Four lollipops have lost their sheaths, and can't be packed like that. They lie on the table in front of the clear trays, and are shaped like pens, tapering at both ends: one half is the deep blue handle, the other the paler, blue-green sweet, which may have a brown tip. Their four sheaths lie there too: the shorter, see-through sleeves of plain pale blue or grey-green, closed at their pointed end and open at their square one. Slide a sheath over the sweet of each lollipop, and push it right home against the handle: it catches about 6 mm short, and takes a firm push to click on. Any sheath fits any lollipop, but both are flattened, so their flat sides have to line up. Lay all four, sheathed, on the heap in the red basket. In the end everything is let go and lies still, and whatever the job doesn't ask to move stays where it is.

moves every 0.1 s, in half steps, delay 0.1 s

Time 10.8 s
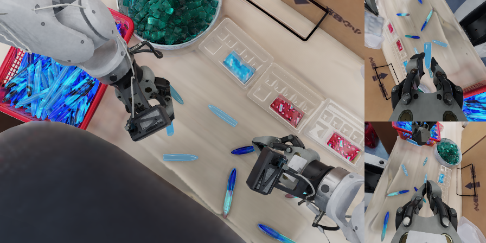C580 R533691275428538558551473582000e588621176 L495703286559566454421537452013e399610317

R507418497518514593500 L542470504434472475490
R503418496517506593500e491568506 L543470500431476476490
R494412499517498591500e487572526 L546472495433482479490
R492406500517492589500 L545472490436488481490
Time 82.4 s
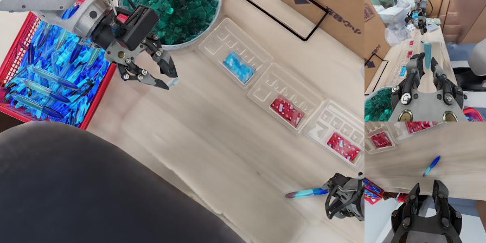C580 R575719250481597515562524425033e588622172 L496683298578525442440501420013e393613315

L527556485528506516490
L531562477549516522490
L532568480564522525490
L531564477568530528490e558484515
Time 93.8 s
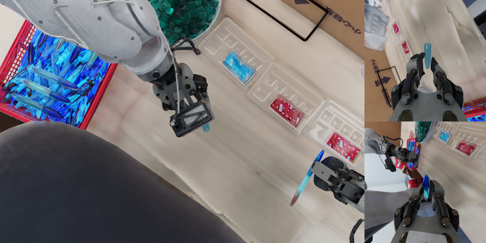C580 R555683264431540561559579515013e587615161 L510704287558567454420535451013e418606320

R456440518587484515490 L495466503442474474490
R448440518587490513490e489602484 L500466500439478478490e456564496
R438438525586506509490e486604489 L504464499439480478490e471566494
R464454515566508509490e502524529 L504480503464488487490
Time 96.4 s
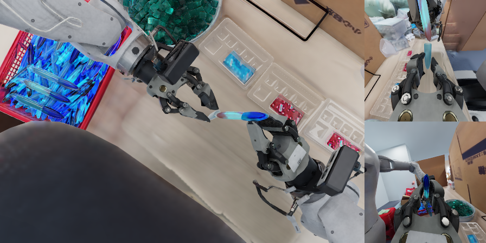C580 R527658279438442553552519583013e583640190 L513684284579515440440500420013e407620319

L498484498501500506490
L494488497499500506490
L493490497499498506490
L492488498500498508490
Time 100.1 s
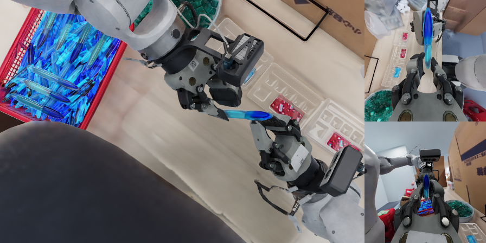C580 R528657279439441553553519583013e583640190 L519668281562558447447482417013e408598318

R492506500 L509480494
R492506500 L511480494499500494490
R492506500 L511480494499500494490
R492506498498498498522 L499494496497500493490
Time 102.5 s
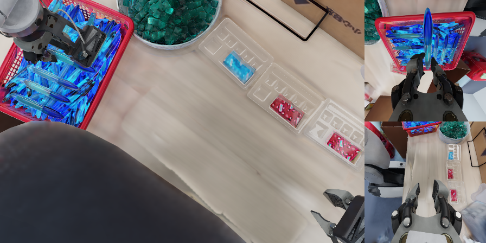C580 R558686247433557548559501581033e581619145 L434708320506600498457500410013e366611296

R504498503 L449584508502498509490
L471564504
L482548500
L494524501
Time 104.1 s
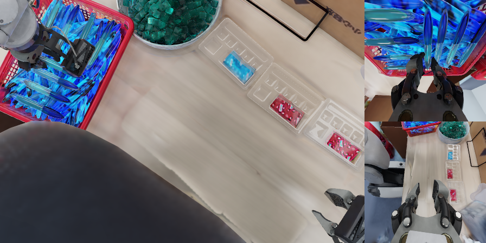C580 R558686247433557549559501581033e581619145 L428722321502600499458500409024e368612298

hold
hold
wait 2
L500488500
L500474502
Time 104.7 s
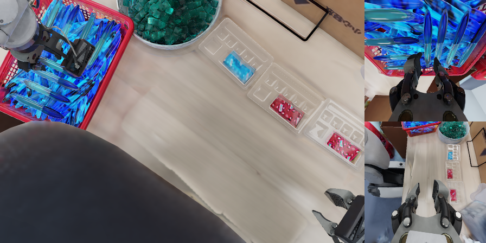C580 R558686247433557549559501581033e581619145 L427721321501600499457499410026e367612297

L504446501
L506424501
L509416504
L509416504
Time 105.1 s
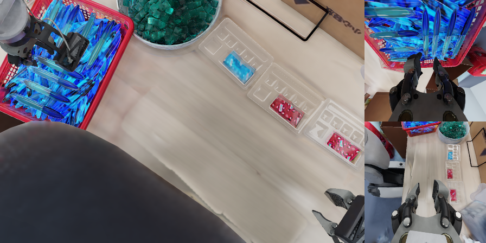C580 R558686247433557549559501581033e581619145 L427709321501600498458498409026e362612292

L507438503
L507460503
L504482501
L504494501
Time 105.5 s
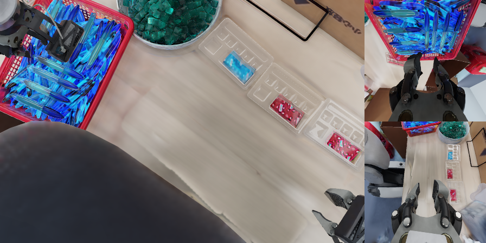C580 R558686247433557549559501581033e581619145 L427700321501600499458500409026e360613288

hold
hold
hold
hold
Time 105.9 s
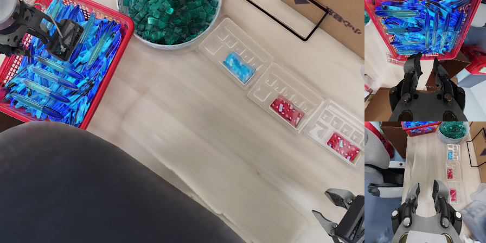C580 R558686247433557549559501581033e581619145 L427700322502600499458500409026e360613288

hold
hold
hold
hold
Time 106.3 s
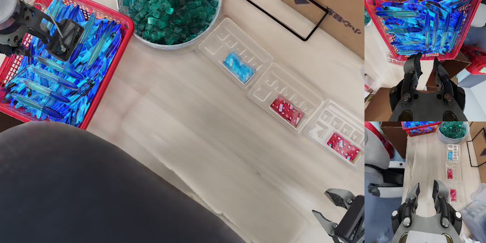C580 R558686247433557549559501581033e581619145 L427700321502600499458500409026e360613288

hold
hold
hold
hold
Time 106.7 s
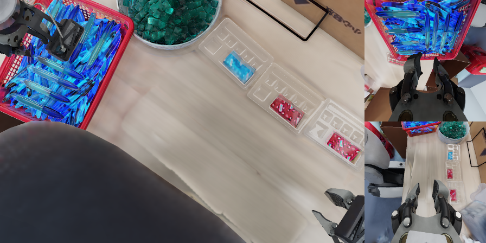C580 R558686247433557549559501581033e581619145 L427700321502600499458500409026e360613288

done
